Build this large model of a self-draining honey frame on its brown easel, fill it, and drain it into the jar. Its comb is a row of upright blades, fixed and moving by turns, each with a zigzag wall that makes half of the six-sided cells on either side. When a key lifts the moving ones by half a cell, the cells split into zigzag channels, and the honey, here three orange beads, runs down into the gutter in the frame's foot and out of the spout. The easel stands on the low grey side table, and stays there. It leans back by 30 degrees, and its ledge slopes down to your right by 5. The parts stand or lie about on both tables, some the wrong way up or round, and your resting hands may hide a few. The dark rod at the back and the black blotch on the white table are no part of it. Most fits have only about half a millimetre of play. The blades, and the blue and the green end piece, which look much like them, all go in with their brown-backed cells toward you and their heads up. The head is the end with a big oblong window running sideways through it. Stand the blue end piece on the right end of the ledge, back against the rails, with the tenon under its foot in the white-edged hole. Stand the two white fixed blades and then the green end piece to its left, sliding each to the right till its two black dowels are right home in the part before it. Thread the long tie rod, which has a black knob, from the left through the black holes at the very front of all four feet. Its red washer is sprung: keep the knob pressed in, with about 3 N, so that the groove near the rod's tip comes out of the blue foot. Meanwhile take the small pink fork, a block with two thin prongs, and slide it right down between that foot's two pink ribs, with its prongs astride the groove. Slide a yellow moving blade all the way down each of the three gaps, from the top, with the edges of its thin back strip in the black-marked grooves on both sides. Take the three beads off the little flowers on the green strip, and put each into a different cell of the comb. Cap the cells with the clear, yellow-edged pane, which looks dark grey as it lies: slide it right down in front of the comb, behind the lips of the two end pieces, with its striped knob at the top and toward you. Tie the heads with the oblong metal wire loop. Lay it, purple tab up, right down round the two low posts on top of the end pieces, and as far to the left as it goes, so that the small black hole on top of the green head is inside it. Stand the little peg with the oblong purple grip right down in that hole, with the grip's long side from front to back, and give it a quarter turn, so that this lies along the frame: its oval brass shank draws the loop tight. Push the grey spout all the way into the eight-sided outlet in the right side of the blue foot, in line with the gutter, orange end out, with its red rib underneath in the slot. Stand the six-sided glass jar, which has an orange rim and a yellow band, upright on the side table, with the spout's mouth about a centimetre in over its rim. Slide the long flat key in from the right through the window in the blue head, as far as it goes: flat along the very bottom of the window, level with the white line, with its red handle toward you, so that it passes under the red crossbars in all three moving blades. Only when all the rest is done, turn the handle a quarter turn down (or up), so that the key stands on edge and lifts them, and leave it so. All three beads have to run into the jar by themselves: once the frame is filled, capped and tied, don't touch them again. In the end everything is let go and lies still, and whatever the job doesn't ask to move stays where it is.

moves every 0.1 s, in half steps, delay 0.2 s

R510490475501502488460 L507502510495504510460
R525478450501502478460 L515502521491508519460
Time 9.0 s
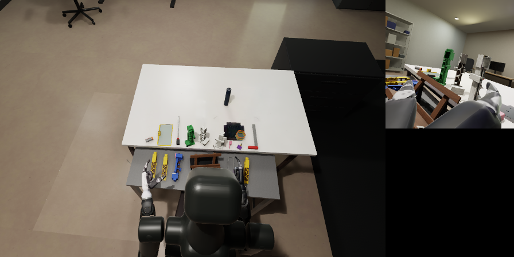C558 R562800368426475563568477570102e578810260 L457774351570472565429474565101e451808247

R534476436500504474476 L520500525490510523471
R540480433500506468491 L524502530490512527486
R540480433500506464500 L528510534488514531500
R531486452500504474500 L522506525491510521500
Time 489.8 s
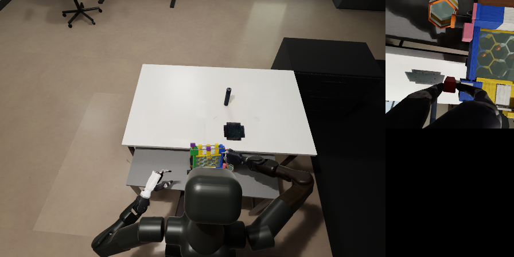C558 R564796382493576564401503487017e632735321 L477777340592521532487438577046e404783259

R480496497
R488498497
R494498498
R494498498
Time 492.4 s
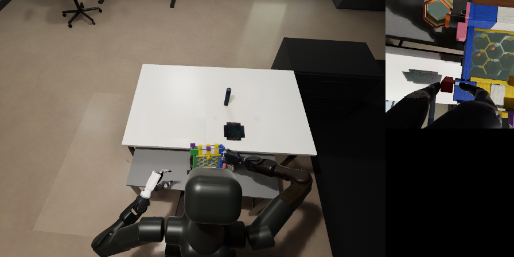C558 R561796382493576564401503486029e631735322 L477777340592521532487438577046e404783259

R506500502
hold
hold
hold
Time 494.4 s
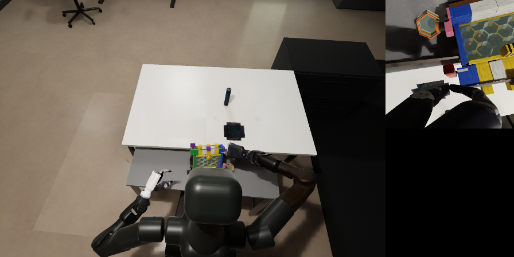C558 R563789383487591540403481513000e632730321 L477777340592521532487438577047e404783259

R498496506475518518500
R495492510477518518500
R496500506475518518500
R496504504473520518500
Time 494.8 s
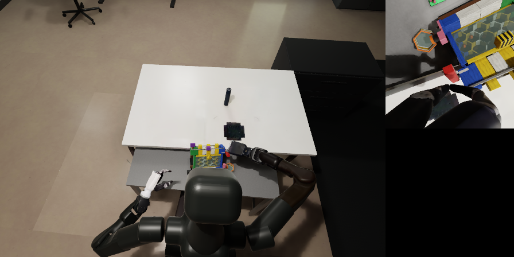C558 R564789383479595525410472532000e631729321 L477777340592521532487438577047e404783259

R496506504473520518500
R496506504473518518500
R496510502471518518500
R496510504473518516500e491504511
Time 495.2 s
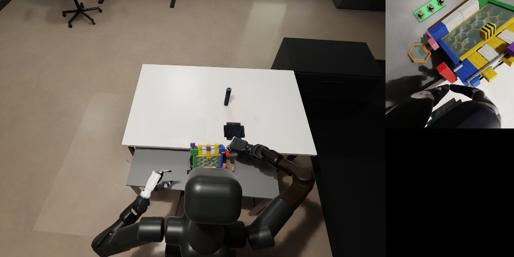C558 R563788385469594511420468550000e630730322 L477777340592521532487438577047e404783259

R494510504473518516500e491504511
R492508505473518518500
R490508507473518518500
R492510507473520518500
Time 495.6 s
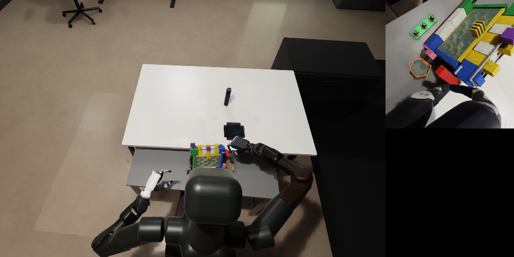C558 R563789386457590498433469568000e629732323 L477777340592521532487438577047e404783259

R490516499477516516500
R490518495481512511500
R488520495481510511500
R490512497488506507500
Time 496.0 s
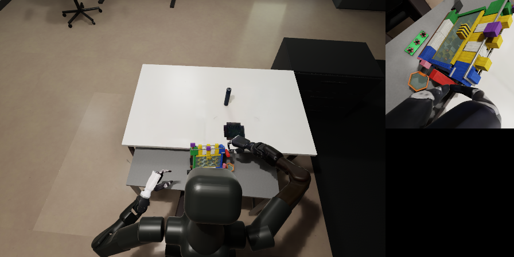C558 R562790387446584490445474579000e628734324 L477777340592521532487438577047e404783259

R494508496
R496504496
R496504496
R496504496
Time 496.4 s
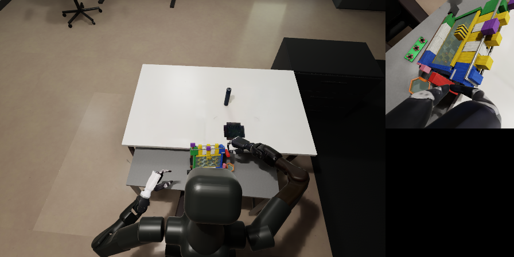C558 R562792387444582488448476582000e628735325 L477777340592521532487438577047e404783259

R496502498
hold
hold
hold
hold
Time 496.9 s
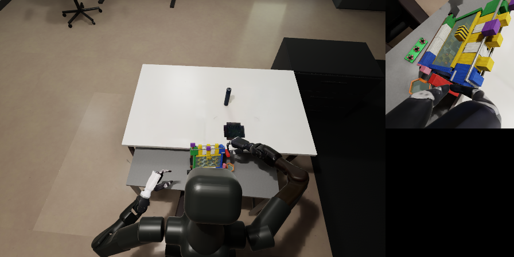C558 R561792387444582488448476582000e628736325 L477777340592521532487438577047e404783259

R500508496
R497514490500498498500
R497518488
R497516490
R501514490512500501500
R503508490522502503500
